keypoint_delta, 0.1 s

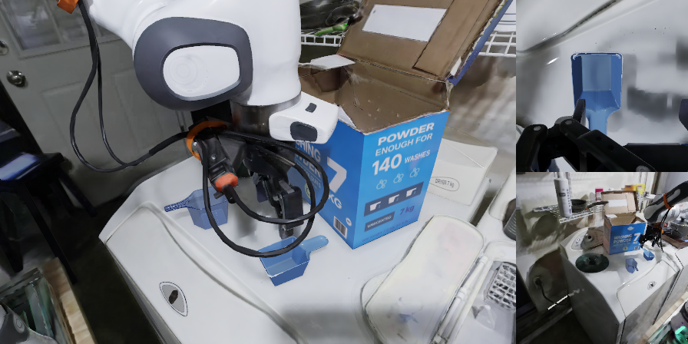R -2 336 353, 0 100 3, -37 -3 93, 88. Camera 441, -5 57 82, 100 9 0

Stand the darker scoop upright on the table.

R465493521498497488499502498
